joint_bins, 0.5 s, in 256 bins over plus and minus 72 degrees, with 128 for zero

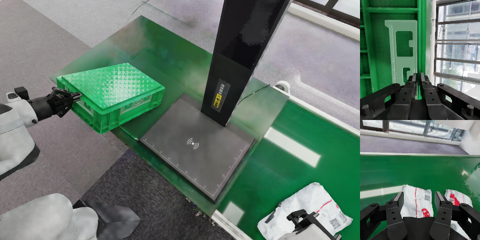R joints 33 -29 -45 -154 -120 147 55, 502 -371 299, 75 -44 -50, -36 -90 26, 52. L joints 65 -30 -11 -164 -95 130 -9, 351 523 287, 89 1 -46, 46 0 89, 5. Camera 278 -47 878, 36 29 -89, 62 -78 0

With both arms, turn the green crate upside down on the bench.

128 128 128 128 128 128 128 155 129 163 136 129 107 105 171 0
